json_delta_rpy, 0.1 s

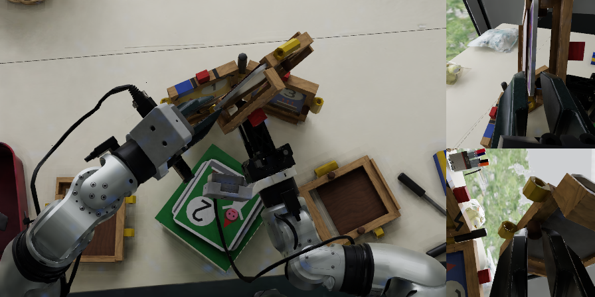R 348 -29 211, 93 33 19, -13 -18 97, 11. L 331 16 275, 61 -77 -20, -80 -57 -20, 14. Camera 85 14 946, 28 -2 -96, -6 -100 0

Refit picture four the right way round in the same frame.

{"right": {"grip": 0.00}, "left": {"position": {"x": 0.2, "y": 0.3, "z": 0.0}}}
